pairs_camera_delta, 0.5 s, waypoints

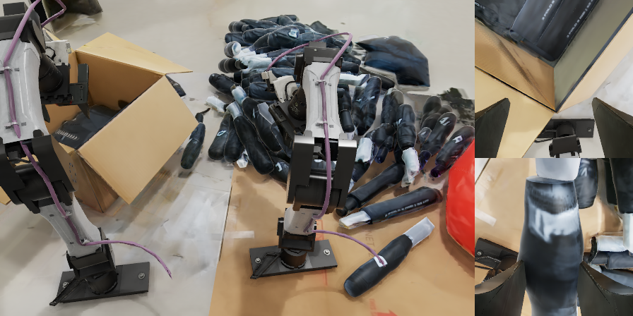R 142 -40 865, -22 46 86, 82 -39 42, 47. L -395 -103 804, -5 29 96, 99 -10 8, 87. Camera 802, 0 -71 -70

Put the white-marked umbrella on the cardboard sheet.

R: position x=+138 y=+25 z=-49 rotation rx=+1.8 ry=+24.4 rz=+24.5 grip=-45 | L: position x=+0 y=+0 z=+0
